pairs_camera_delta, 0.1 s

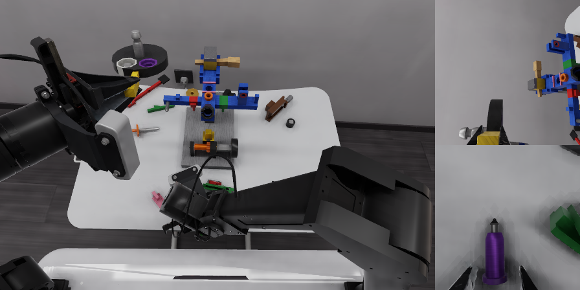R -54 156 693, -21 10 97, 90 -36 23, 33. L -112 -75 364, 69 -50 53, -1 72 70, 13. Camera 700, 3 -48 -88

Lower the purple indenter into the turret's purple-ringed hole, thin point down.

R: position x=+0 y=+1 z=+0 rotation rx=-0.5 ry=-0.1 rz=+0.0 grip=-33 | L: position x=+0 y=+0 z=+0 grip=-13
